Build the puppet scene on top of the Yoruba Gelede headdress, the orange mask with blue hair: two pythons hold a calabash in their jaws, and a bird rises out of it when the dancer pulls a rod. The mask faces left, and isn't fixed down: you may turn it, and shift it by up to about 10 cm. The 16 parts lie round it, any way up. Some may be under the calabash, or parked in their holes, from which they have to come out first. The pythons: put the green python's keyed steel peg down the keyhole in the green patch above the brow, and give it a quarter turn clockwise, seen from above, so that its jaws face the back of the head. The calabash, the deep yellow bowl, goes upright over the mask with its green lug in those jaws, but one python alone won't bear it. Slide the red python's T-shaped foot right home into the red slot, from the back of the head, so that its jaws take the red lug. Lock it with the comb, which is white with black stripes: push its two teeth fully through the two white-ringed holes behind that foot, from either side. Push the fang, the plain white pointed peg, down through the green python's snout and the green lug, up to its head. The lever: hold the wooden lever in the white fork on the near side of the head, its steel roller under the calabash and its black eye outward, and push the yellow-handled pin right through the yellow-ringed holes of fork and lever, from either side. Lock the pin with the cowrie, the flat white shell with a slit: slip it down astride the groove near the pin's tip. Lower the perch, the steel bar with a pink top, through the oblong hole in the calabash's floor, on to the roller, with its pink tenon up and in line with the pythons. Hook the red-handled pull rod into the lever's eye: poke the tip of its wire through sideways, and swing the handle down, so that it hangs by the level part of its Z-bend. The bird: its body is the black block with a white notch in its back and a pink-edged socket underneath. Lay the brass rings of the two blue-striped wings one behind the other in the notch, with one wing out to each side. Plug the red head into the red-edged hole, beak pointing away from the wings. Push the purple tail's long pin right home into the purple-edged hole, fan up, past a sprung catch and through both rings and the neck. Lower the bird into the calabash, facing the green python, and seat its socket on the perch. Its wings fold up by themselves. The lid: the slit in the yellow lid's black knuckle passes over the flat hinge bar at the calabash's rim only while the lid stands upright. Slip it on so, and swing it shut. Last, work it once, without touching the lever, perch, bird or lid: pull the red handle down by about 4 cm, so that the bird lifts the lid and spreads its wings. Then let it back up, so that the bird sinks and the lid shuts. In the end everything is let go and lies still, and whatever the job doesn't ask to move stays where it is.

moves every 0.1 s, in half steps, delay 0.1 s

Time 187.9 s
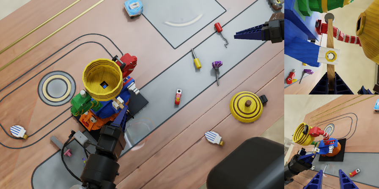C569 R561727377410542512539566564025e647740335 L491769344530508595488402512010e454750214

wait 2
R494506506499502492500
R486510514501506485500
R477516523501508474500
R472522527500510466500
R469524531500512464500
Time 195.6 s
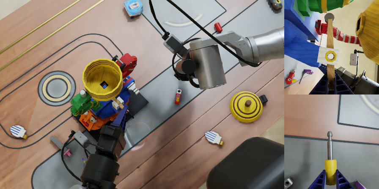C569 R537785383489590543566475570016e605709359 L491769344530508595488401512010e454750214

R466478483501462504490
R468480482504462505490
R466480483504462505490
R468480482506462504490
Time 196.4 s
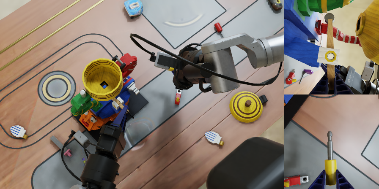C569 R524778376462586535521471594016e611708358 L491769344530508595488401512010e454750214

R470480483511464507490
R470482481511464507490
R470482481511464507490
R468480482513466508490
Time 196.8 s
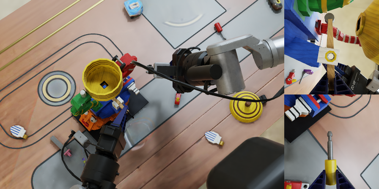C569 R518775372450582529497465594016e614707357 L491769344530508595488401512010e454750214

R470480483516466509490
R469482479516464509490
R470482483516466509490
R470482481516468509490
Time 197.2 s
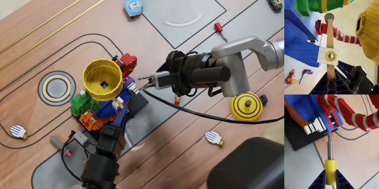C569 R511771368439575523476454586016e617707357 L491769344530508595488401512010e454750214

R470482483518468508490e506514500
R470482481520468508490e504514501
R470482481518472508490
R474486480515476507490
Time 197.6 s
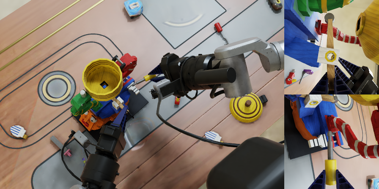C569 R506768365430569518461442572016e618709356 L491769344530508595488401512010e454750214

R480490486513480506490
R488496491508488504490
R492496495505492502490
R489494493508490504490
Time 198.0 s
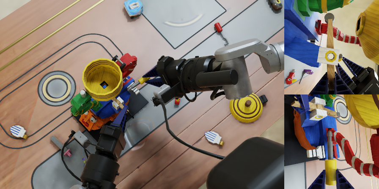C569 R502766362425565514456435562016e619709356 L491769344530508595488401512010e454750214

R488492491508490504490
R488494491508490504490
R488494491508488504490
R491496493507490502490
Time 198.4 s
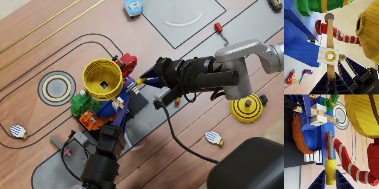C569 R500764361423562512453431555016e619709356 L491769344530508595488401512010e454750214

R495498498
R496498499
R496498499
hold
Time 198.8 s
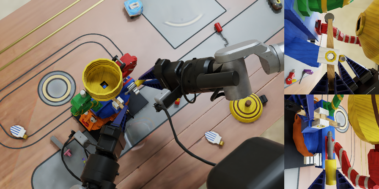C569 R499764360422562511452430552016e619710356 L491769344530508595488401512010e454750214

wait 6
R497508499
R497516497498498501490
R499522496
R497520499
